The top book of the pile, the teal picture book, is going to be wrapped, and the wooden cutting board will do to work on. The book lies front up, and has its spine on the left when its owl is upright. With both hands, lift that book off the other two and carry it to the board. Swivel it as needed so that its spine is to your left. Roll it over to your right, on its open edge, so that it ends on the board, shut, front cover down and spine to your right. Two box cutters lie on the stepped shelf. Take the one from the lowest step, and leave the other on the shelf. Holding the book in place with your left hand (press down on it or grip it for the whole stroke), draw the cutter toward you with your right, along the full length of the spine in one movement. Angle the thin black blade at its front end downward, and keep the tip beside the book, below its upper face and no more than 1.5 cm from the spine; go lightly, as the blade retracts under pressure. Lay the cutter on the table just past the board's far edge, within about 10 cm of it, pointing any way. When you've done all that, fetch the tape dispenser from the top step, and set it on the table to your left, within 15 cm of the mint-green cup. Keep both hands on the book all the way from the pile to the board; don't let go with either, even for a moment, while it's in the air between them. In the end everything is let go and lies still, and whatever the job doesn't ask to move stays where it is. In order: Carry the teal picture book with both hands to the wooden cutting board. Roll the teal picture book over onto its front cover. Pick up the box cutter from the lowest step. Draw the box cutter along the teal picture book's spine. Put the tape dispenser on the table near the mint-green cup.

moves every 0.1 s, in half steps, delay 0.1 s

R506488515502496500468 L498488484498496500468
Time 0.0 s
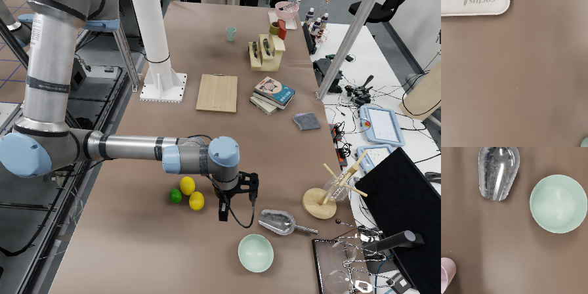C555 R509696322507599491486492401088 L554699730507600497493498400088

R512476531502492500468 L496476466498492500468
R523452560506486499468 L494452436494486499468
R534432585508480501490 L491434410492480499490
R541416608510476501480 L489418387490476497484
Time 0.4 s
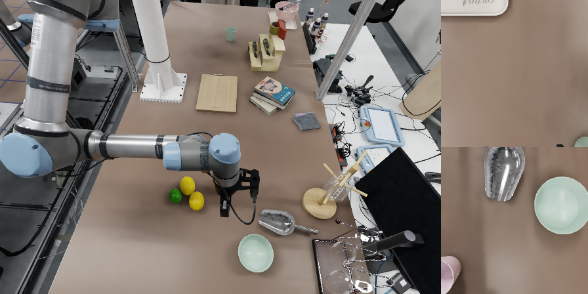C555 R510693325507599492489493401068 L554696727508600496496497400064

R547404621510472501500 L487406373490472497500
R550396629512470501500 L486400363490470497500
R550394635512468501500 L485396359488470497500
R551392637512468501500 L485394355488470497500
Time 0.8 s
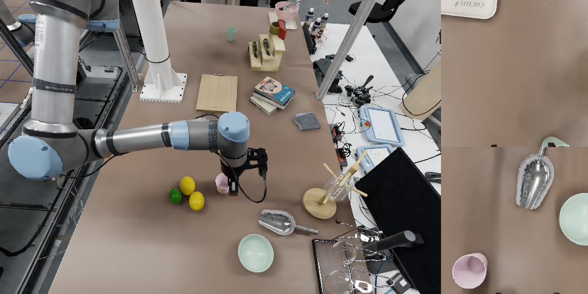C555 R515683338507600498500498400056 L553686713509599493507493401056

R551392637512468501500 L485392355488470497500
R551390639512468499500 L485392355488468499500
R551390639512468499500 L485392355488468499500
R551390639512468501500 L483392355488468499500
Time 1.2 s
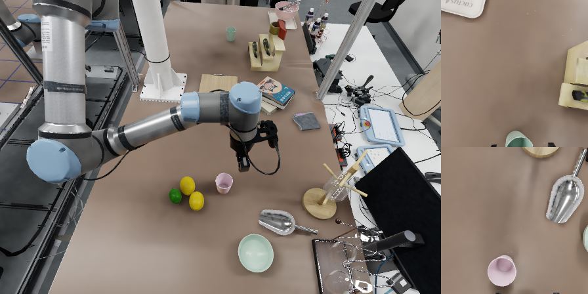C555 R522670355506600503513503401056 L551673695511599489520487403056

R551392639512468501500 L483392353488468497500
R548394635512468501500 L483394357488470497500
R548396633512468501500 L483398361488470497500
R542410616510472501500 L486412379490474497500
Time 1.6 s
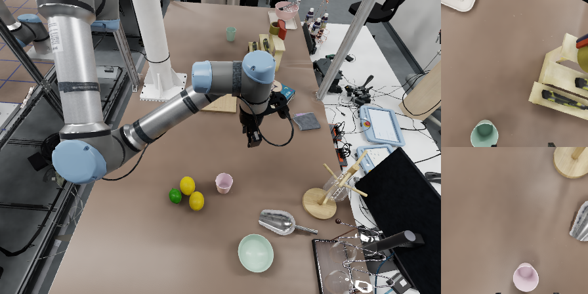C555 R528657371505599509526508404056 L549660678514598486533482407056

R536422600508476499500 L488424397492478499500
R525446572506484499500 L491446429494484499500
R516466546504490500500 L495466454496490500500
R507480527502494500500 L497482474
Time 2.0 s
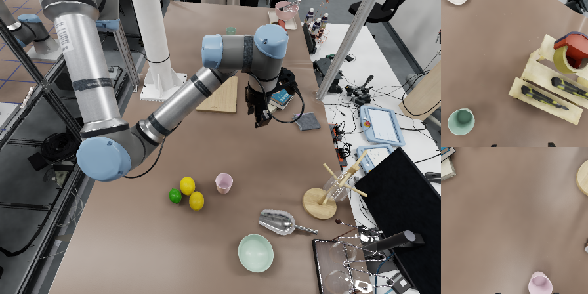C555 R532648383504599513535511407056 L548651665516597484542479412056

R504490514 L498490486
R501494508 L499496492
R501496506 L500498496
R500498504
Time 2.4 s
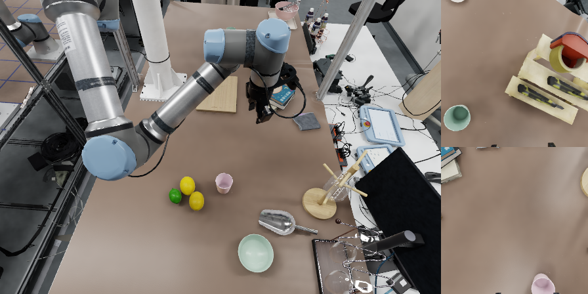C555 R533646385504599514537512408056 L548649663516597484543478412056

hold
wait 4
L507504495
L526518483502498500500
L556538461504494500500
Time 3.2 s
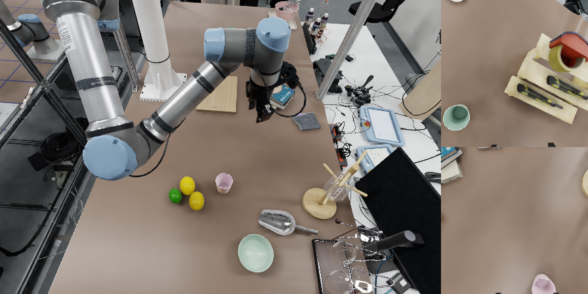C555 R533646386504599514538512408056 L548649663516597483543478412056

L590564431506490501500
L622590393508486501500
L647618350508482499500
L620598371506486499500
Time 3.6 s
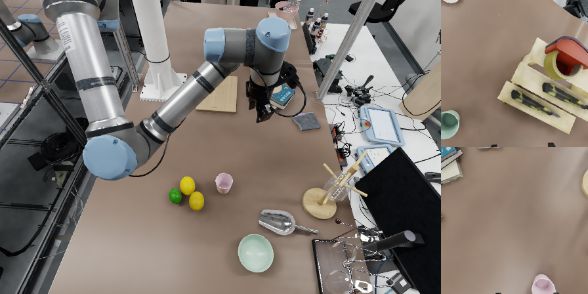C555 R533646386504599514537512408056 L557656655516598486546480413056

L625616334504484498500
L625634294502482496500
L596610325502484496500
L595630279497482494500
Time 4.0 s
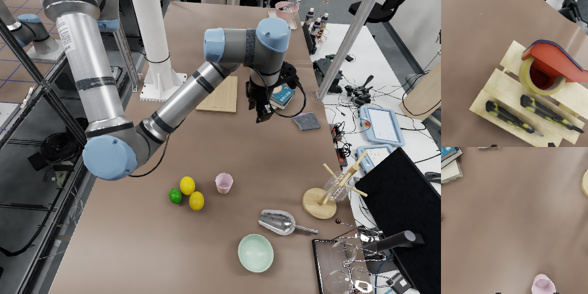C555 R533646386504599514537512408056 L573670636518598489552482416056

L565596331498486496500
L561618281493482495500
L549636232489478495500
L536612274491482495500
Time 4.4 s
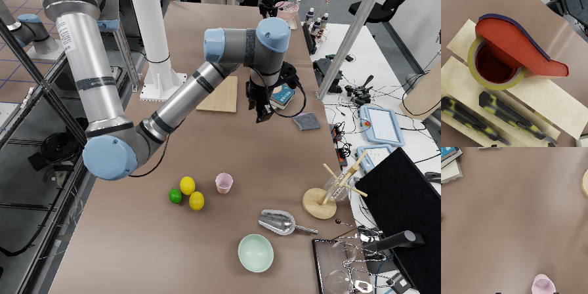C555 R533646386504599514537512408056 L582683612520597490557480420056

L519624234487480495500
L507590302490486497500
L490600266486482498500
L473604241484480498500
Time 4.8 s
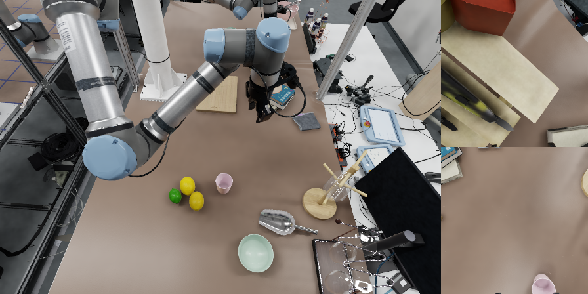C555 R533646385504599514537512408056 L586697583523596487562475426056

L473584288486484498500
L459584275484482498500
L448576287482484498500
L444568303484484500500
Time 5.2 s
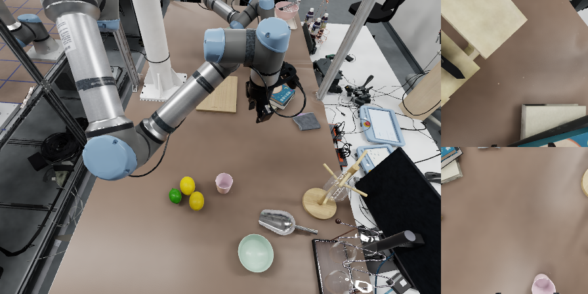C555 R533646385504599514537512408056 L583708555525595483567470432056

L451552341486486500500
L465536391490490501500
L478520434494494501500
L488510465
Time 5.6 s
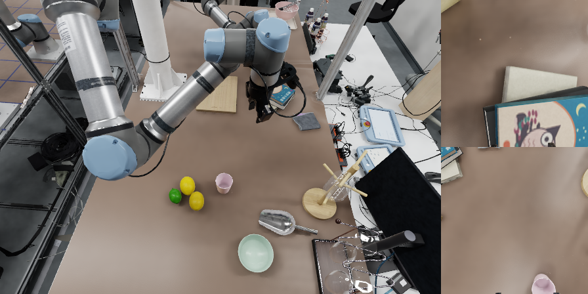C555 R533646385504599514537512408056 L577715536526594478571466438056

L494506483
L497502492
hold
hold
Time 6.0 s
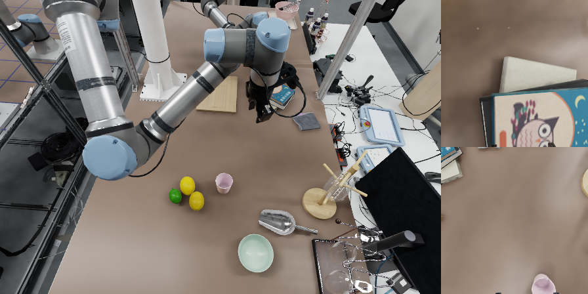C555 R533646385504599514537512408056 L576716532526594478572466439056

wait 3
R508502501
R527508509500498500500
R559520521500494500500
R597536539500490500500
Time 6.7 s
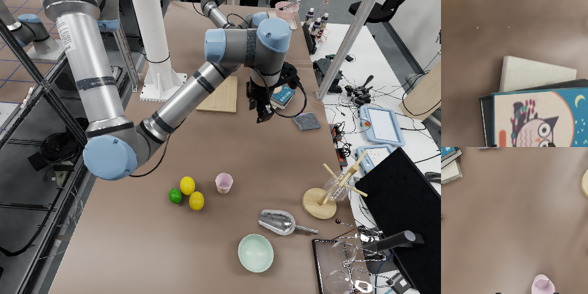C555 R534646386504599514538512408056 L576716532526594478572466439056

R634554561500484500500
R667572583502480500500
R692590610502476500500
R710608640504474500500
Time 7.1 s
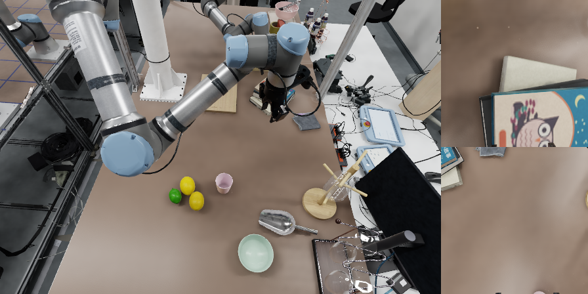C555 R549652392503599514543512410056 L576716532526594478572466439056

R663588618504480500500
R666602643504478500500
R665616670506476499500
R630596642504480500500
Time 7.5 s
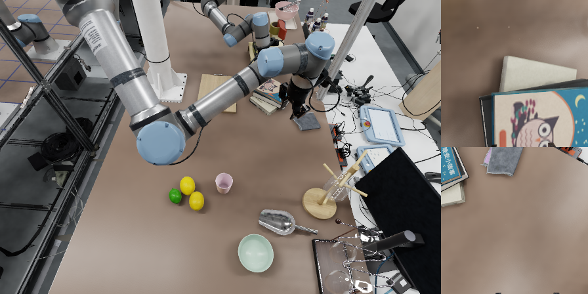C555 R571663407502599516551513415056 L576716532526594478572466439056

R633612673506478501500
R629626702508476501500
R598604668508480501500
R596618698510478501500
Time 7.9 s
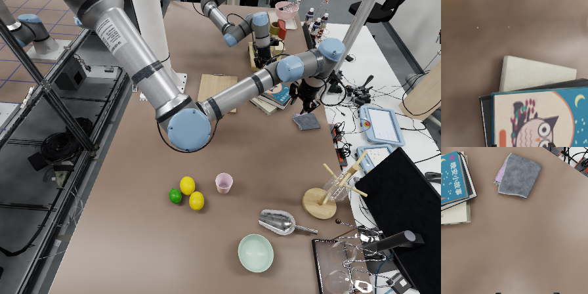C555 R588677426500598519559515421056 L576716532526594478572466439056

R583628722510476501500
R560604682508480501500
R551614705510478503500
R534616720512478503500
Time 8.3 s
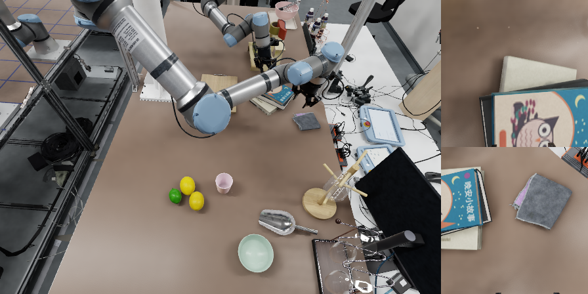C555 R599691450498597522566518427056 L576716532526594478572466439056

R523592677510482503500
R511596692510482503500
R497594694512482503500
R487594697513482505500
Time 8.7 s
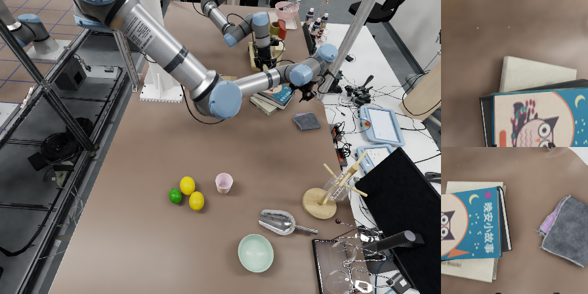C555 R603703473495596526571522433056 L576716532526594478572466439056

R478586688513484505500
R475572660511486505500
R476554622508490503500
R481534581504494502500
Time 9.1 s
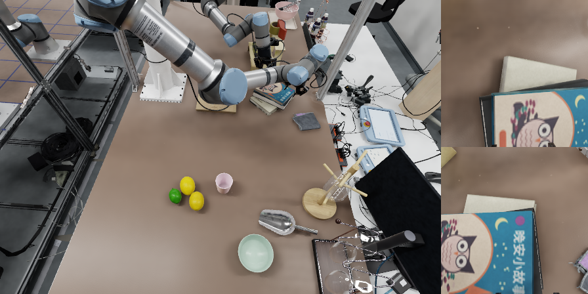C555 R601713494492595530575526440056 L576716532526594478572466439056

R488520548
R493510527
R496506515
R497504508
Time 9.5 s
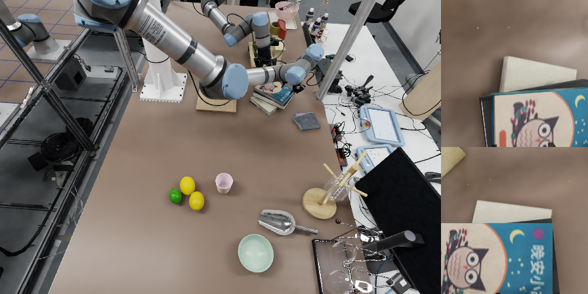C555 R600716501491594532576527441056 L576716532526594478572466439056

R497502506
hold
hold
hold
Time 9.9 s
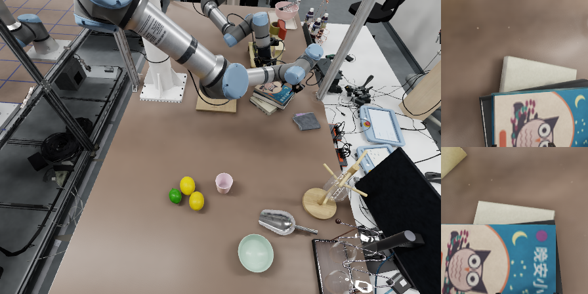C555 R599717502491594532576527441056 L576716532526594478572466439056

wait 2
R502510498500498500508 L500512496
R502522500502498500508 L497522492
R502532500502498500508 L497532490
R502534502502498502508 L492534487
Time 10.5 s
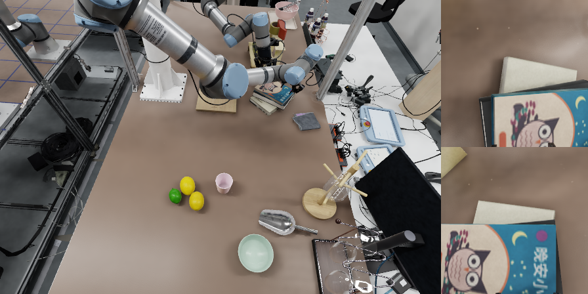C555 R599717502491594532577527442058 L576717533526594478572465439056

R500534504500500502509 L492534485
R500532504500500502506 L492534487
R500530502500500500506 L492532487
R500530502500500500506 L493530489
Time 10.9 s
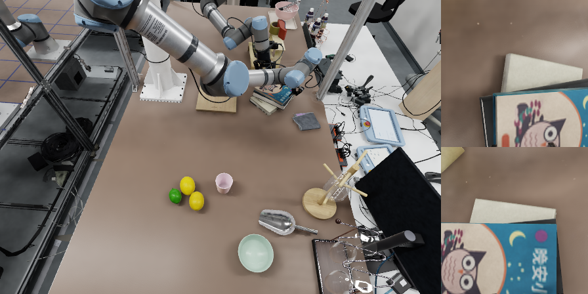C555 R599721503490594532577528442066 L576721531526594478572465439056

R500528502 L495528489
R500526502 L495526491
R500522502 L495524491
R500520500 L495522491
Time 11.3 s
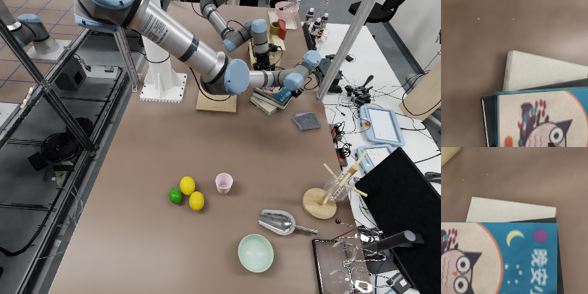C555 R599725503490594532577528442070 L575724531526594478572465439056

R500518500 L495518491
R500514500 L495514493
R500512500 L495512493
R500512500 L495512495
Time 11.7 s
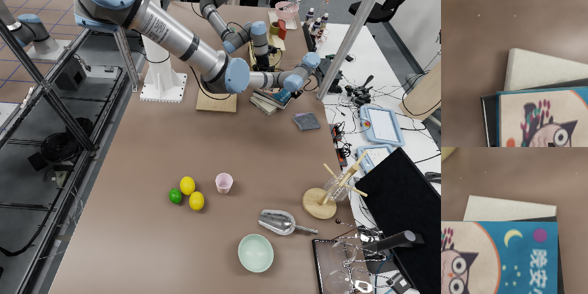C555 R599727503490594532577528442070 L575727530526594478572465439056

R500512500 L495512495
R500512500 L495512495
R500512500 L495512495
R500510500 L495510495
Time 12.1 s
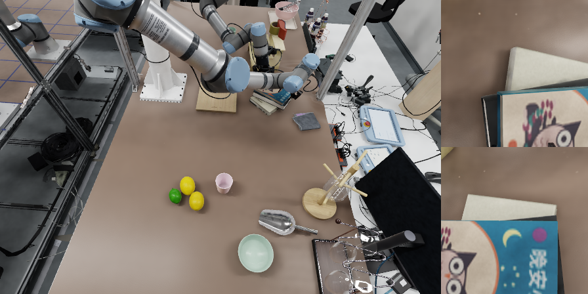C555 R599728503490594532577528442070 L575728530526594478572465439056

R500510500 L495510495
R500508500 L498508496
R500508500 L498508496
R500508500 L498508496
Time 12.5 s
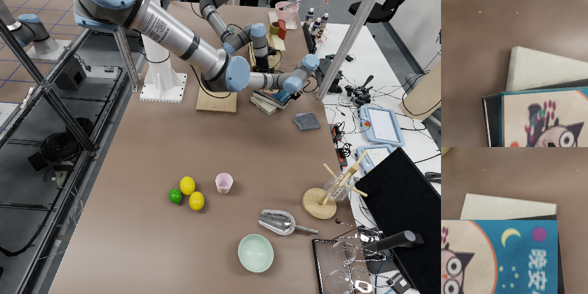C555 R599729503490594532577528442070 L575729530526594478572465439056

R500510500 L495508495
R502510500 L495510495
R500510500 L495510495
R500510500 L495510495
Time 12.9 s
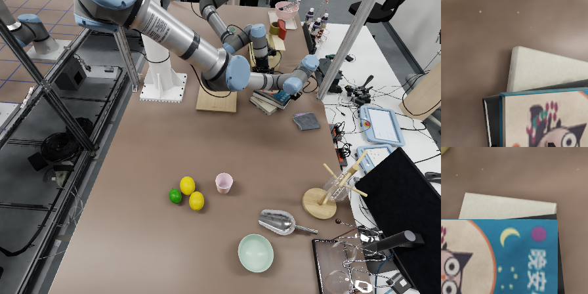C555 R599730503490594532577528442070 L575730530526594478572465439056

R500508500 L495508495
R500506500 L495506495
R500504500 L495504495
L496504497
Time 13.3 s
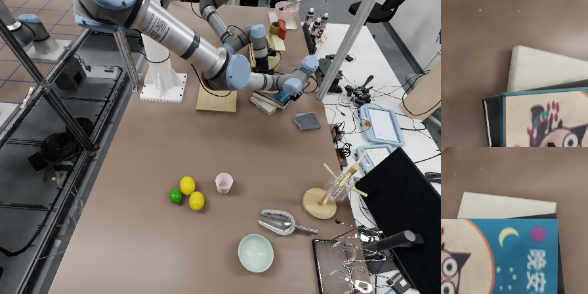C555 R599731503490594532577528442070 L575731530527594478572465439056

L496504497
L496504497
L496504497
L496504497
L496504497
R500502500 L496504497
R500504500 L496504498
R500504500 L494504499
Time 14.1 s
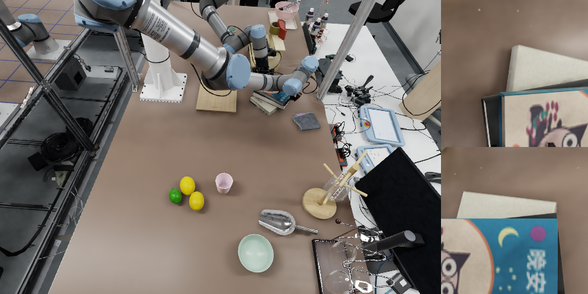C555 R599731503490594532577528442070 L575731530527594477572465439056

R500504500 L494504499
L494504499
L494504499
L494504499
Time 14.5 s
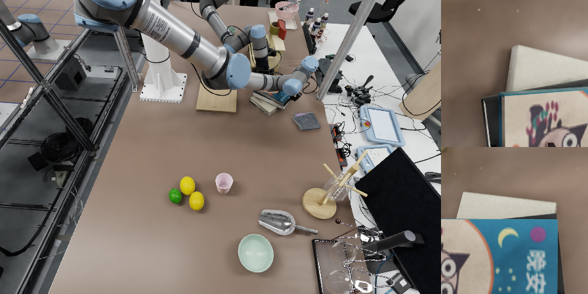C555 R600731503490594532577528442070 L575731530527594477572465439056

L494504499
L494504499
L496504498
L496504498
R498498500 L498500498
R498494500 L502496500
R494492503 L504494500
R492494503 L506494497
R490496501 L507492495
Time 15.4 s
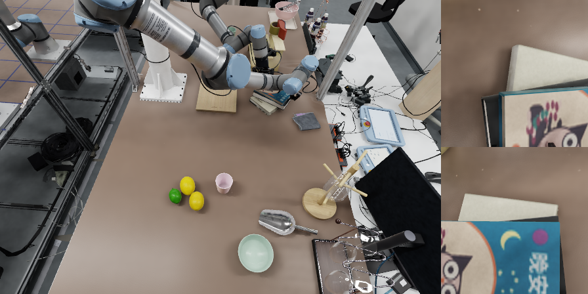C555 R599731504490594532577528442070 L575731530526594478572465439056

R490496503 L511490493
R490496503 L511490493
R490496503 L511490493
R492492501 L509486493
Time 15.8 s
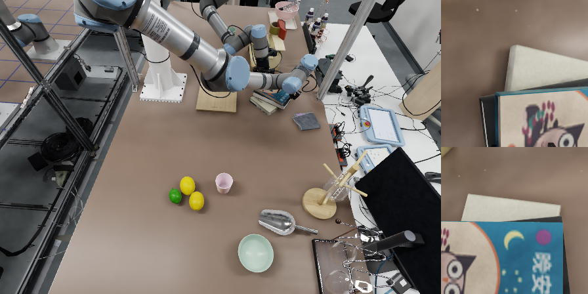C555 R599730504491594532577527442070 L576730529526594478572466439056

R492488503 L509480495
R492478503 L507470495
R494470503 L507460495
R494464503 L507452491
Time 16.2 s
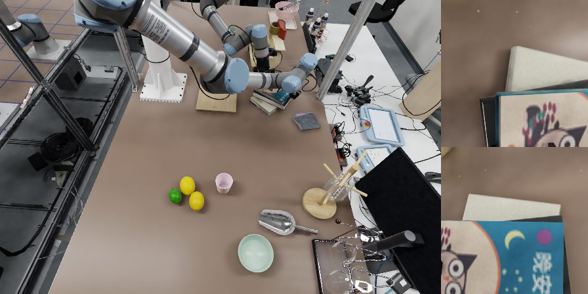C555 R598729504491594532577527442070 L576730530525594479572467439056

R494460503 L507448493
R494470503 L507458493
R494478503 L507466495
R495488505 L507476495
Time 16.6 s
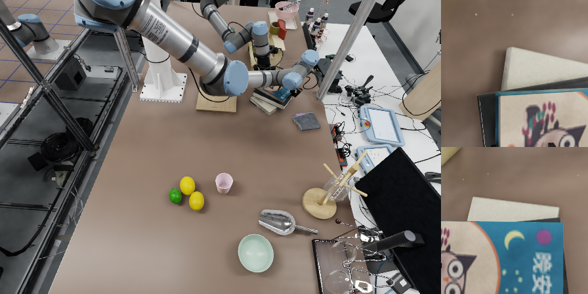C555 R598725504491594531577527442071 L576726529525594478572467439056

R493494505 L507482495
R493496505 L507486495
R493498505 L507488495
R493498505 L508488497
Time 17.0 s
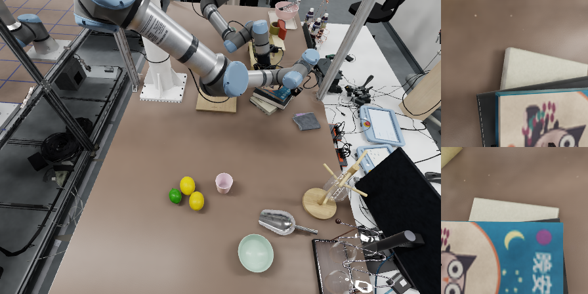C555 R598724504491594531577527441071 L576725529525594478572467439056

R495498505 L508488497
R479488513502496502500 L492478503498498496500
R464478522502494502500 L477466509
R447466530502492502500 L458454517498494496500
R434458538502490502500 L442448523498492496500
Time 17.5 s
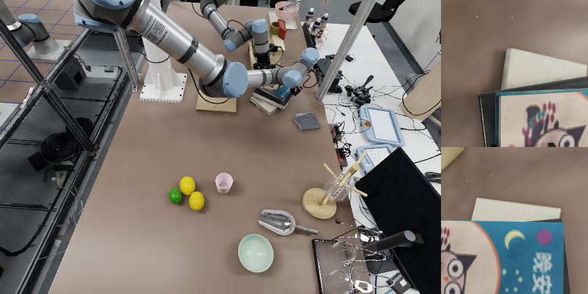C555 R597722505491594532577527442071 L575723530526594478572466440056

R434462540502490502500 L440452521500492498500
R438466538502490502500 L446458519500492498500
R444472535502492502500 L452464516500494498500
R449476532500492502500 L457468515498494498500
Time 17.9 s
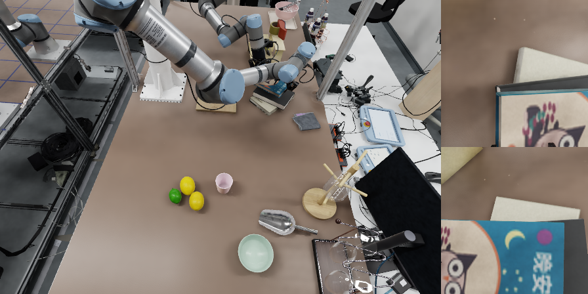C555 R591717508490594531579527445071 L568718533527594479574466442056

R459482525500494502500 L467474510
R459486525500492502500 L469478510498494498500
R459490527502492502500 L467482510498494498500
R455492528502490502500 L463484510500494498500
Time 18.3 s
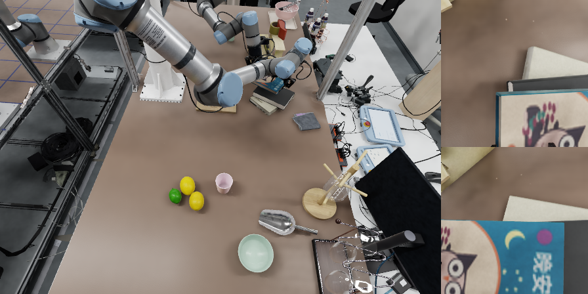C555 R587715511489594531580527446071 L563716535527594480575466444056

R453494530502490502500 L461484513500492498500
R457496527502492502500 L465486510500494498500
R455500528502490502500 L465490512498492498500
R455504530502490502500 L465494512498492498500
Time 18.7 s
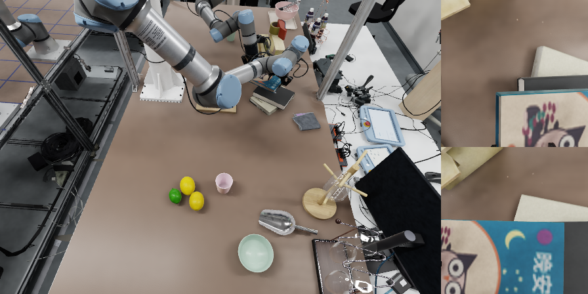C555 R582714513488594531582527449071 L558715537528594481577466446056

R453506530502490502500 L463496512498492498500
R453508532500490502500 L461498513498490498500
R453508530500490502500 L461500513500490498500
R453510530500488502500 L461502511500490498500
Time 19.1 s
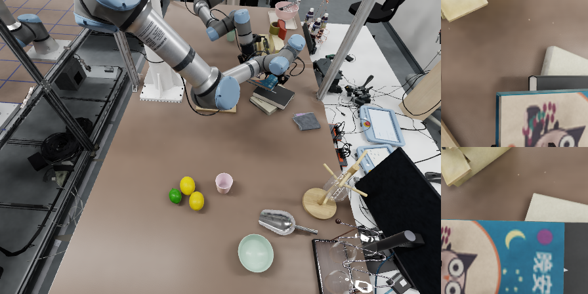C555 R578714516487594530583527452071 L553715539528594481579466449056

R453512530502488502500 L461504511500490496500
R453514530502488502500 L461506511500490496500
R451516532502488502500 L461506513498490496500
R451516532502488502500 L461506513498490498500
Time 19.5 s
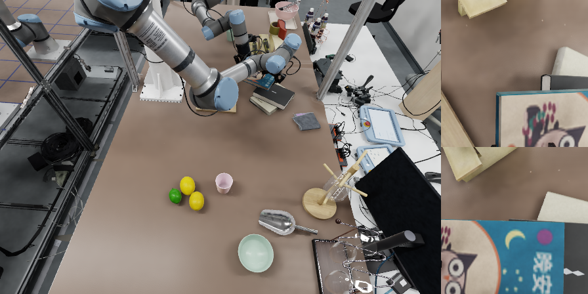C555 R574716519485594530585527455071 L548717541529594483581466452056

R461512525502490502500 L473504509498492498500
R461512525500490502500 L473504509498492498500
R461514525500490502500 L471504510500492498500
R457514527500490502500 L469504510500492498500
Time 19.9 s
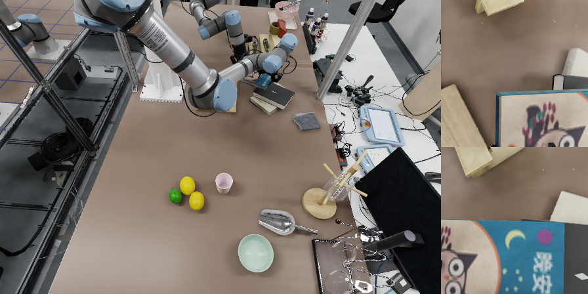C555 R570717522484594529587527459071 L543718542530594484583466455056

R453516530502488502500 L465506512500490498500
R453516530502488502500 L463506512498490498500
R461512525502490502500 L473504509498492498500
R461512525502490502500 L473504509498492496500
